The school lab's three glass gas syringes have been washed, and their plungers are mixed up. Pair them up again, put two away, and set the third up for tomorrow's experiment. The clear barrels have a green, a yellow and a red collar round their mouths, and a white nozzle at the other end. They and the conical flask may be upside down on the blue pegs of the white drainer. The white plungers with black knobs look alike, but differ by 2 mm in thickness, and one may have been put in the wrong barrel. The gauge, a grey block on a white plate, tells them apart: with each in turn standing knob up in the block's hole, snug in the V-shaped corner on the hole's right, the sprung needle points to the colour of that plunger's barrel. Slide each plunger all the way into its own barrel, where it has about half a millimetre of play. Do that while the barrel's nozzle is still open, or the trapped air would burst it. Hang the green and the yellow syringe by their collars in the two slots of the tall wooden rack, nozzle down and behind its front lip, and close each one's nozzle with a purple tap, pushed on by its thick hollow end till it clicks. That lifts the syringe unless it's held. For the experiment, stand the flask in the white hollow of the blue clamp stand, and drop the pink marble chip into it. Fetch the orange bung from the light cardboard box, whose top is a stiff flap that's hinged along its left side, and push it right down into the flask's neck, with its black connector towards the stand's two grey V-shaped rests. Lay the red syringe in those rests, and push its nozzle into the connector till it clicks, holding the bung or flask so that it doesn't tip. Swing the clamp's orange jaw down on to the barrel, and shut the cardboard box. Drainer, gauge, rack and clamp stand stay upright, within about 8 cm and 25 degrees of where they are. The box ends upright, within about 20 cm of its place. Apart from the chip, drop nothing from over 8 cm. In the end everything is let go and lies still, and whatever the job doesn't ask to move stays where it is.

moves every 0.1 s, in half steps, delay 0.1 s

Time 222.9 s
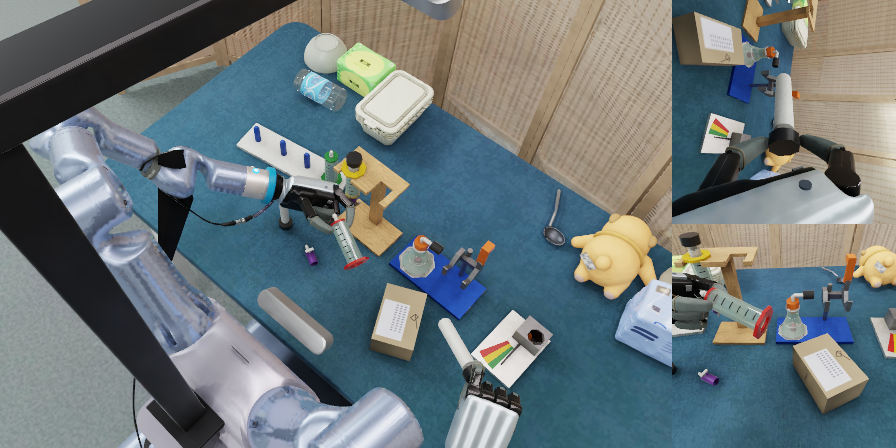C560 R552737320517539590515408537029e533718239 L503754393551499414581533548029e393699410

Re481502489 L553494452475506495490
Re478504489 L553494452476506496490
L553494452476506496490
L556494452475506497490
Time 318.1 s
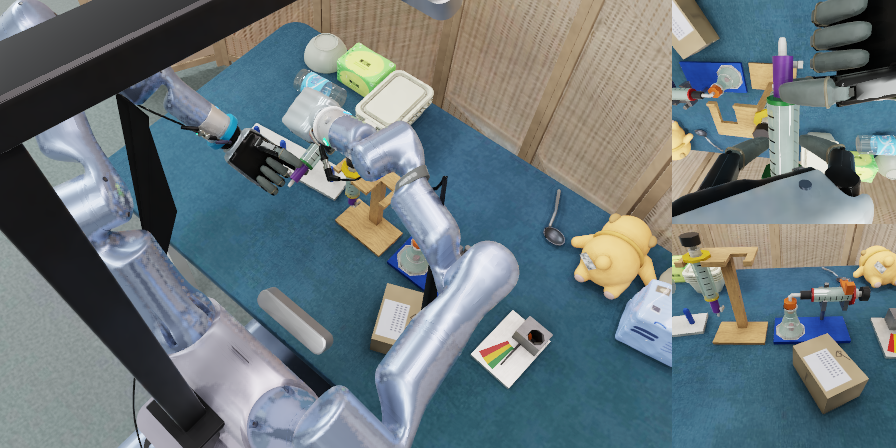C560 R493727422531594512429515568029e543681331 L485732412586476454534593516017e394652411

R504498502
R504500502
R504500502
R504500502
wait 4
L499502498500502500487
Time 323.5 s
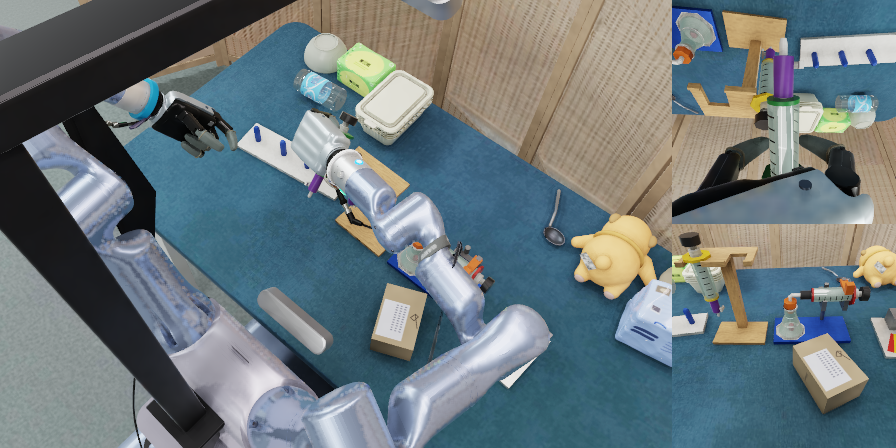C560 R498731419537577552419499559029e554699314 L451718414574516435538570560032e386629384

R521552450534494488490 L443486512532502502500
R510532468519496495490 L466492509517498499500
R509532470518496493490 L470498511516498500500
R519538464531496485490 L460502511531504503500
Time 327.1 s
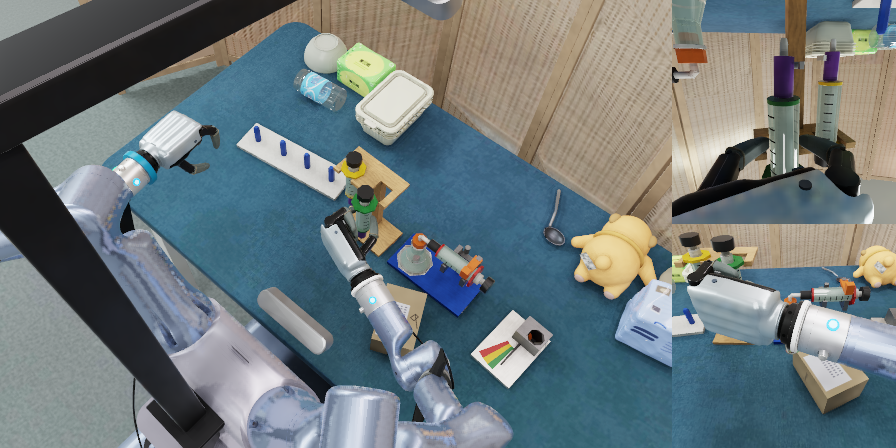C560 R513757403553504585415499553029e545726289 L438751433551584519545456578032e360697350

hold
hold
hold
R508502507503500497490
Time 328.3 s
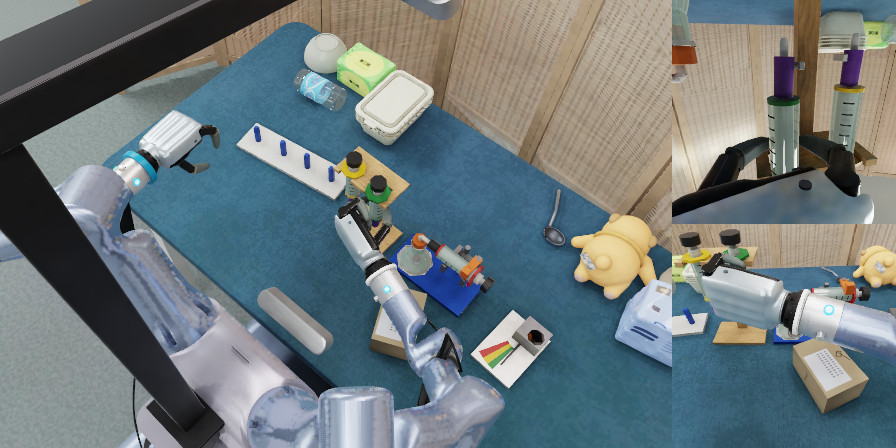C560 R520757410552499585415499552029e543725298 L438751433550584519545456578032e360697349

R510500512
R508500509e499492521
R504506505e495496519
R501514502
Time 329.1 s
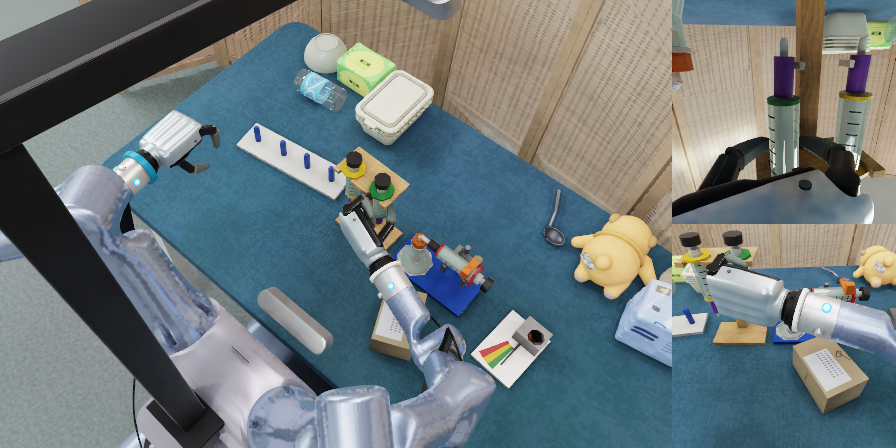C560 R521758412552499585415499552029e542724302 L438751433550584519545456578032e360697349

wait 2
R500502500500500500523
R500502500500500500523
R500502500500500500517
R500502500500500500505
hold
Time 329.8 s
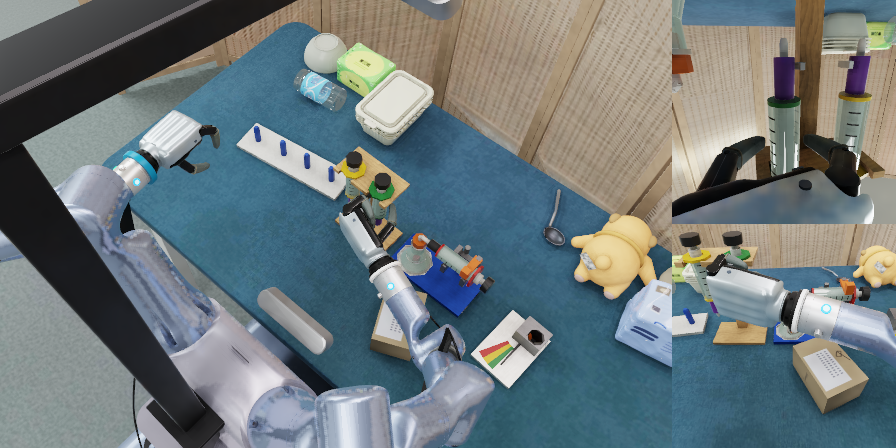C560 R521759412553499585415498553039e541724302 L438751433550584519545456578032e360697349

hold
hold
R484500474
R468500448
R483504463
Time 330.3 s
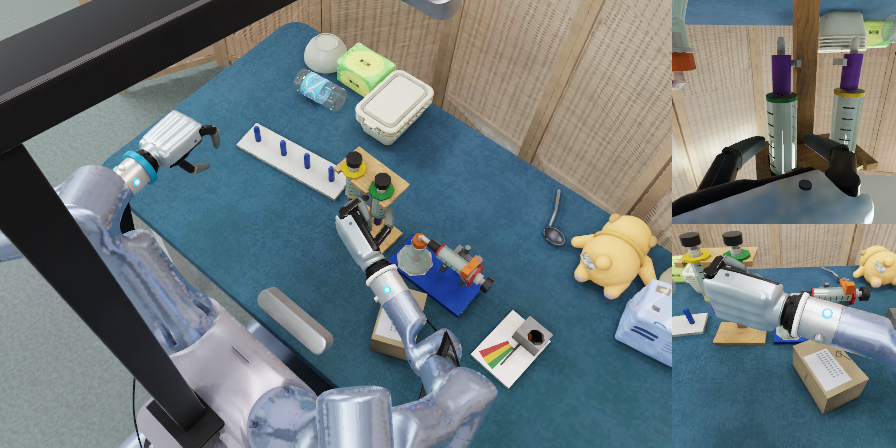C560 R518758408552499585415498552039e542725299 L438751433550584519545456578032e360697349

R495504471498504510500
R491502464499506518500
R497502458500508528500
R507500461499510534500
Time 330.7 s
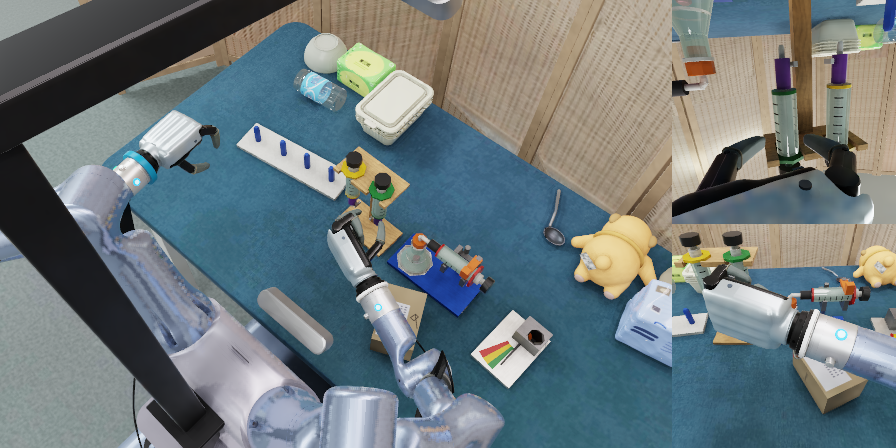C560 R516759401554504584416490554039e543727291 L438751433550584519545456578032e360697349

R517498461499512537500
R522500457499512537500
R531500452499512537500
R535500451499512537500
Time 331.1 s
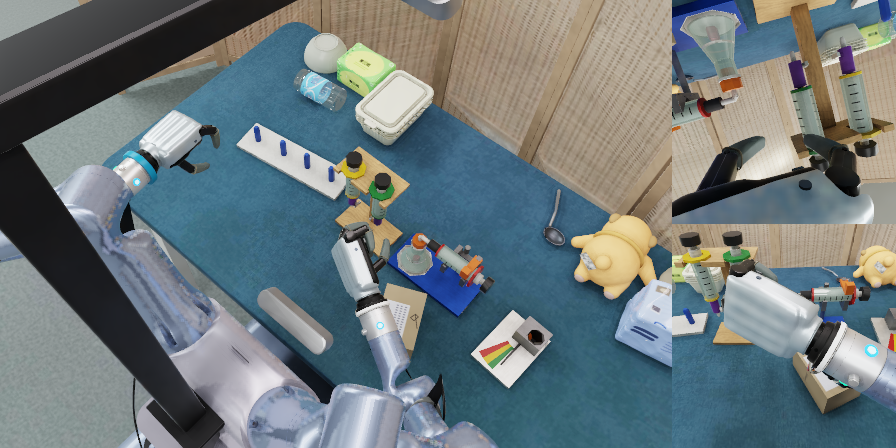C560 R518758393557518580425472560039e541730283 L438751433550584519545456578032e360697349

R542500450499514534500
R544502449498514532500
R547502447498512535500e506490454
R550502444498512535500
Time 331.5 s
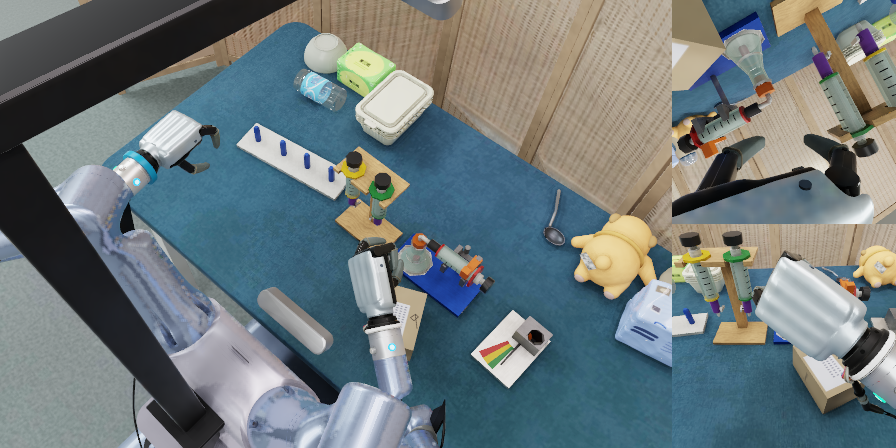C560 R526758382556536575442453566039e539730272 L438751433550584519545456578032e360697349

R553502444496514534500
R553502444496514534500
R534500465498510520500
R534502465497510518500
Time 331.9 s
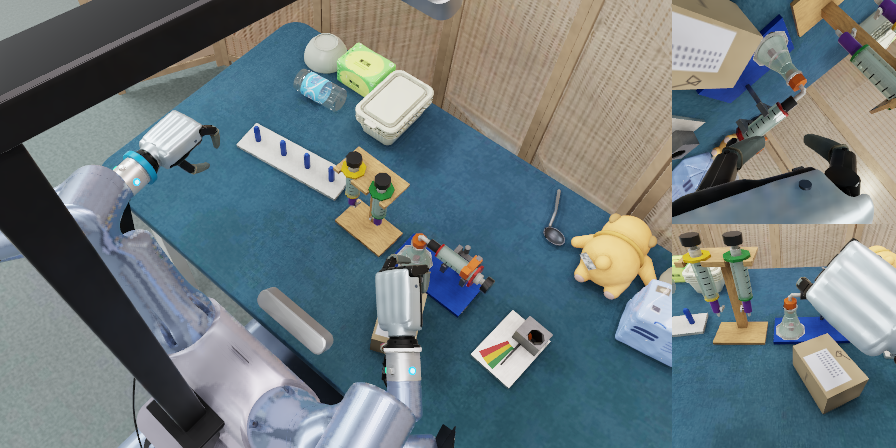C560 R536758372552550569461442571039e540728263 L438751433550584519545456578032e360697349

R543502455497512528500
R536504465497510518500
R534502465498508520500
R542504453498510530500
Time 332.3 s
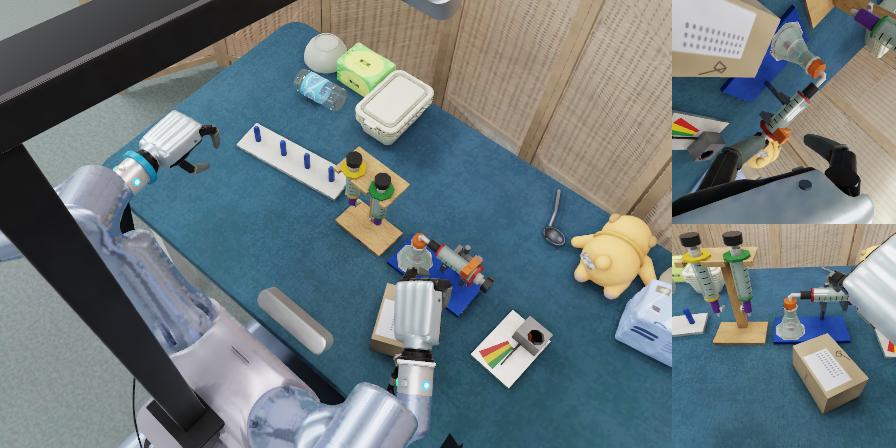C560 R542758365547559565475438574039e540725256 L438751433550584519545456578032e360697349

R538504464497510518500e492486465
R536502465497510518500e488486463
R543500455497514528500
R538502464498512517500
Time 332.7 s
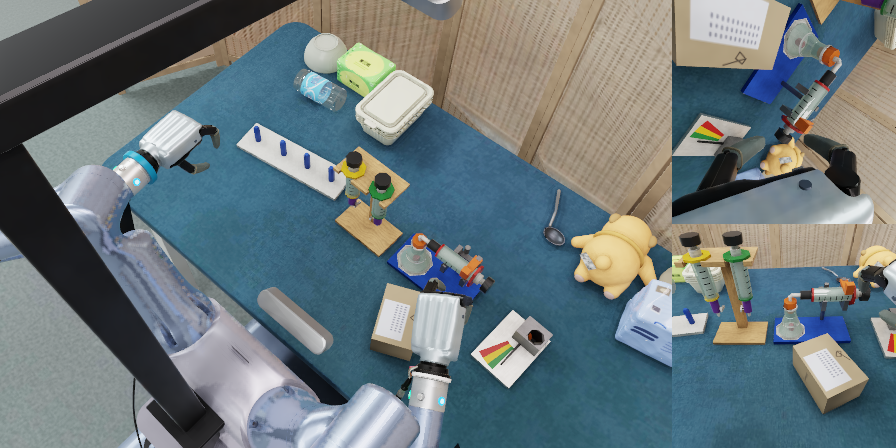C560 R549759357539568562492436576039e539722249 L438751433550584519545456578033e360697349

R536504465497510518500
R545502454497512528500
R538502464497510518500
R535502464497512518500
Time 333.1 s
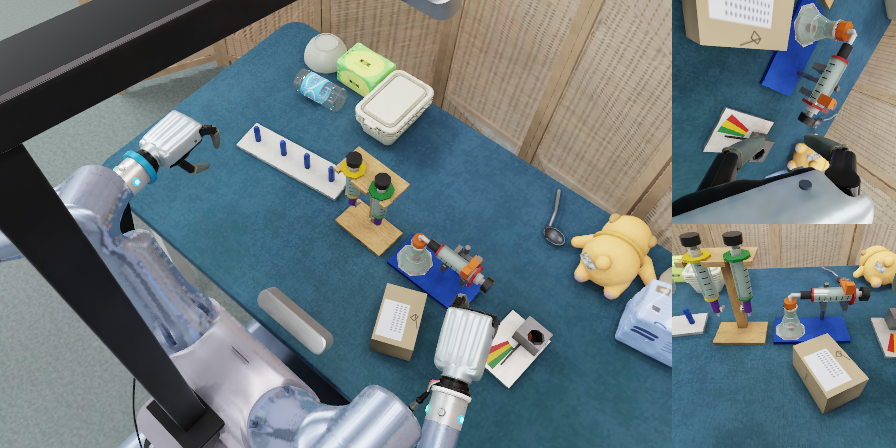C560 R557759350532575558508437577039e539717243 L438751433550584519545456578033e360697349

R542502456497514528500
R556502445495518532500
R553502444495518532500e488458456
R550502444495516532500e484458459
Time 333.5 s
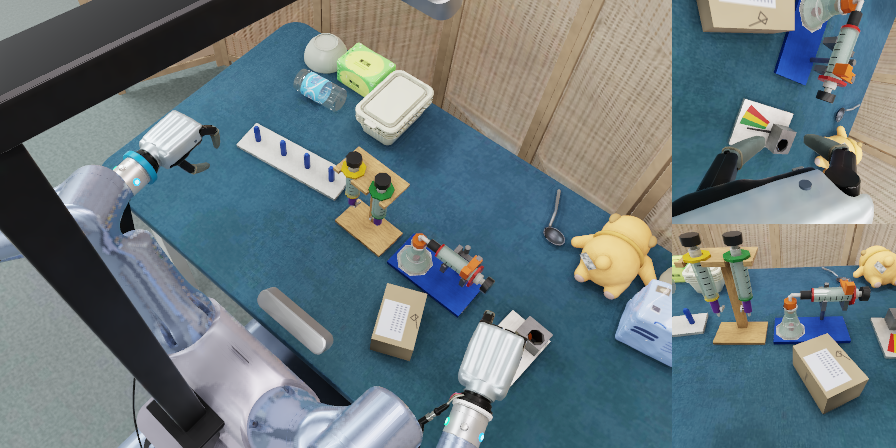C560 R565759341521581554529442576039e539710237 L438751433550584519545456578033e360697349

R547502447495516529500
R529500466497510518500
R523500471498510517500
R526502469498510520500
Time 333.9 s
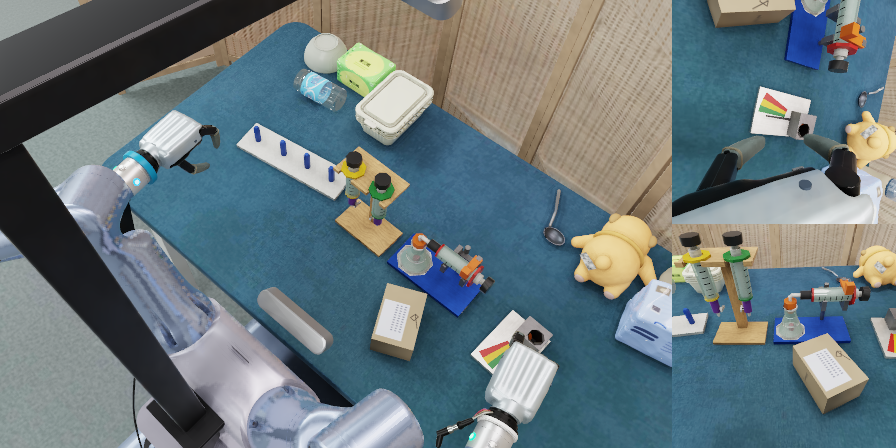C560 R572759333510585552546450573039e538703231 L438751433550584519545456578033e360697349

R528502467497510518500
R516500479498506510500
R513500484499506508500
R513500484499506511500
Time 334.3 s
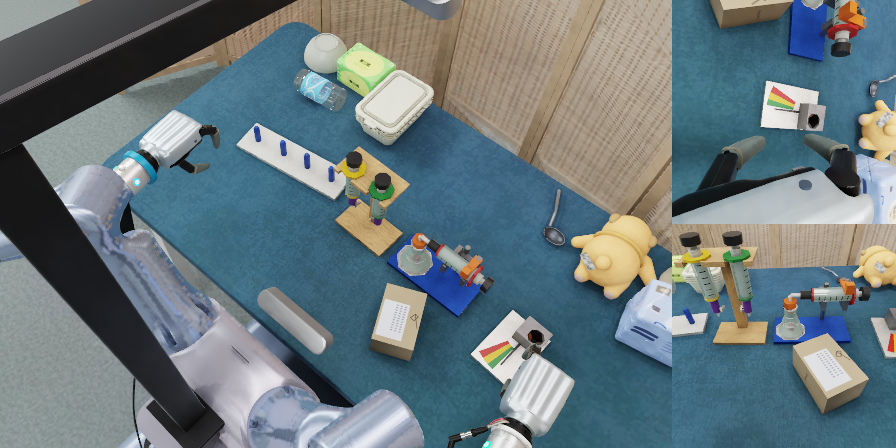C560 R576759328504586551555456571039e538698229 L438751433550584519545456578033e360697349

R513500482499506511500
R512500483499506508500
R511502486498504507500
R510500487499504508500
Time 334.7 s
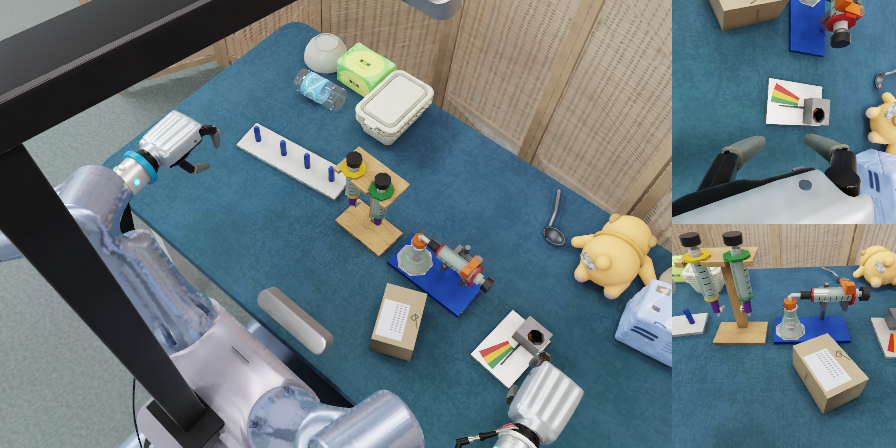C560 R579759325500586551561460568039e539695228 L438751433550584519545456578033e360697349

R511500486499504508500
R508500491499504506500
R503500495e491500495
hold
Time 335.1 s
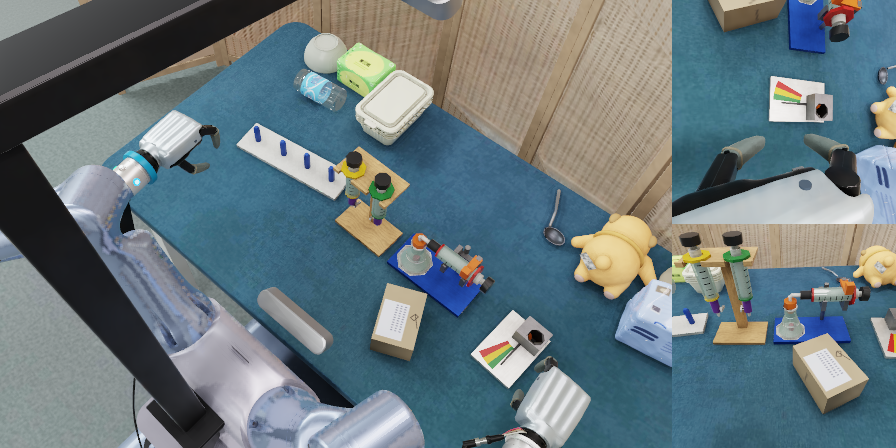C560 R580759323497586551565463567039e539693228 L438751433550584519545456578033e360697349

hold
hold
hold
hold
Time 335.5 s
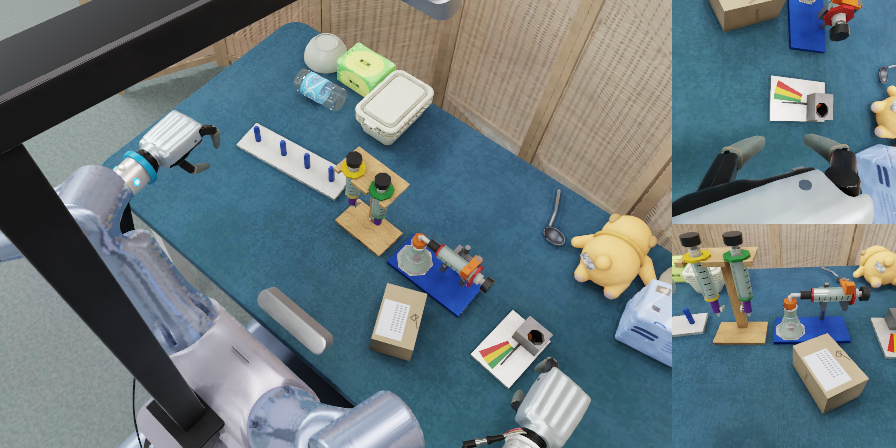C560 R580759323497586551565463567039e538693227 L438751433550584519545456578033e360697349

hold
hold
hold
hold
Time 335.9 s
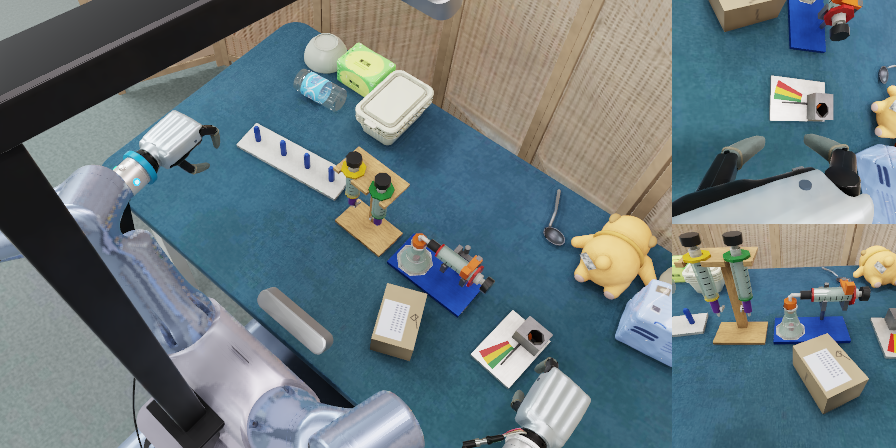C560 R580759323497586551565463567039e538693227 L438751433550584519545456578033e360697349

hold
hold
hold
hold
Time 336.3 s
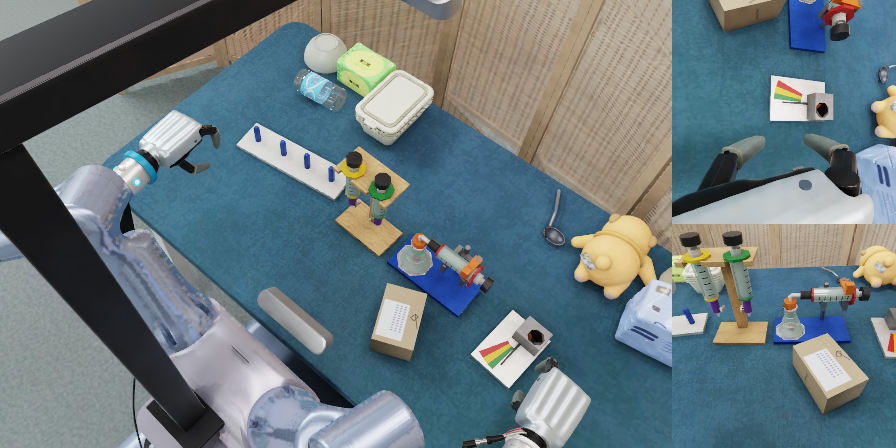C560 R580759323497586550565463567039e538693227 L438751433550584519545456578033e360697349

hold
hold
hold
hold
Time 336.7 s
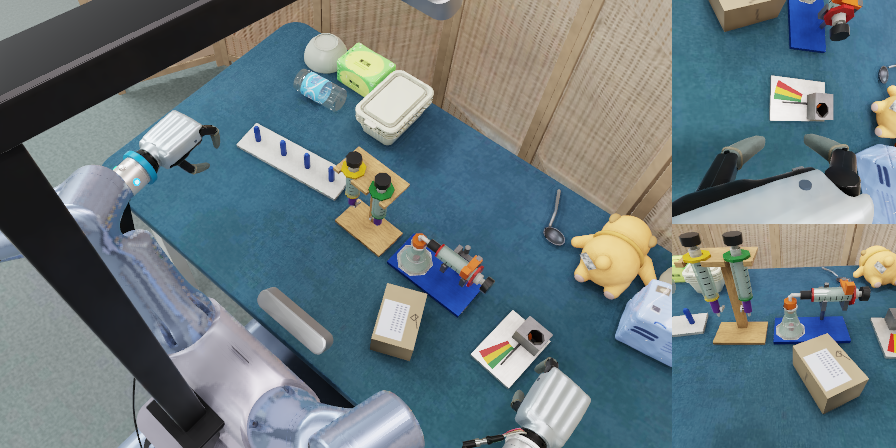C560 R580759323497586550565463567039e538693227 L438751433550584519545456578033e360697349

done
